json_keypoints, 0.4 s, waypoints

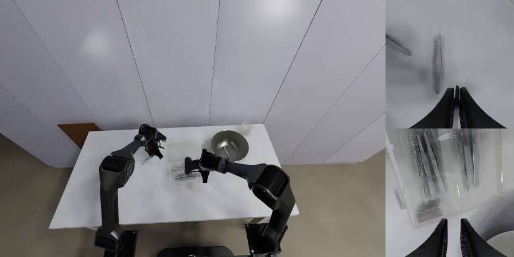R 312 -65 87, 33 3 -94, 94 -4 33, 12. L 417 220 58, 0 17 -98, -68 -72 -12, 4. Camera -85 -7 913, 62 -1 -78, -4 -100 -1
{"right": {"points": [272.4, -67.8, 200.5, 297.3, -64.1, 82.1, 327.6, -65.3, 92.8]}, "left": {"points": [417.8, 198.8, 175.8, 409.2, 211.0, 56.1, 425.6, 228.2, 59.1]}}

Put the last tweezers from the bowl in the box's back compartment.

{"right": {"points": [308.4, -108.0, 231.8, 331.4, -103.3, 113.1, 358.3, -114.8, 121.8]}, "left": {"points": [399.6, 186.1, 201.0, 401.6, 183.6, 80.6, 406.0, 203.0, 82.0]}}
